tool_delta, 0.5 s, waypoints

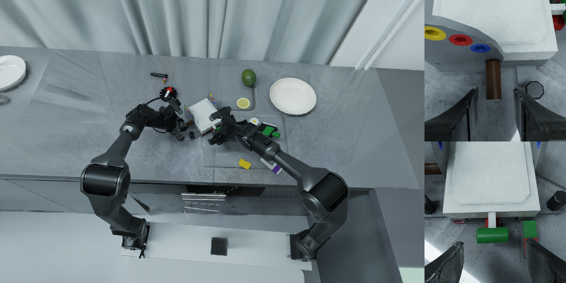R 38 805 473, -35 77 53, 83 0 55, 53. L -105 816 503, 52 79 33, 54 -1 -84, 28. Camera 873, 1 88 47, 100 -1 0

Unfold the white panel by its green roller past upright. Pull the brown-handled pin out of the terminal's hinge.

R497499524500499500499 L505496518501502500501
